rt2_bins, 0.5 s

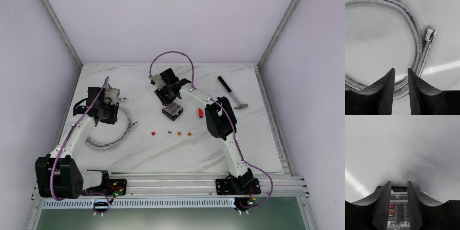R 444 36 42, 36 44 -82, 76 -65 -2, 26. L 294 276 118, 54 -14 -83, -25 -97 0, 22. Camera -169 5 945, 50 -1 -86, -1 -100 1

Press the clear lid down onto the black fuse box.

0 133 131 158 139 112 128 176 128 128 128 128 128 128 188
